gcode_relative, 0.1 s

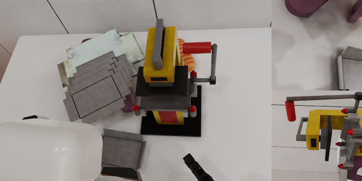R 173 -161 200, 76 65 5, 7 -1 -100, 34. L 227 155 29, 29 -52 -80, -10 -85 52, 2. Camera -1 -197 859, 46 24 -85, 12 -97 -21

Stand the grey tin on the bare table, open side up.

T1 G91 G1 X0.0 Y0.0 Z0.0 A0.0 B0.0 C0.0 S33.6
T2 G91 G1 X0.7 Y0.2 Z0.5 A0.0 B0.0 C0.0 S0.0
